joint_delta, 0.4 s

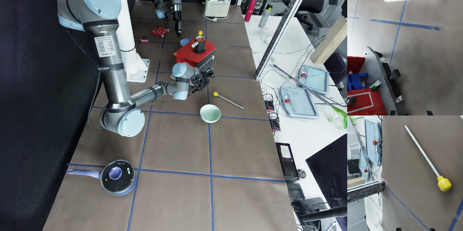R joints 38 -74 93 -25 85 141, 586 -221 173, 66 46 -59, -62 -9 -78, 39. L joints -34 -90 -108 -160 -116 78, 354 244 170, 13 -66 -74, -24 70 -67, 42. Camera 404 -1125 1024, -3 57 -82, 100 7 1

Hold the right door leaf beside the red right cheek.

R500500500500500500499 L503546466524496413499
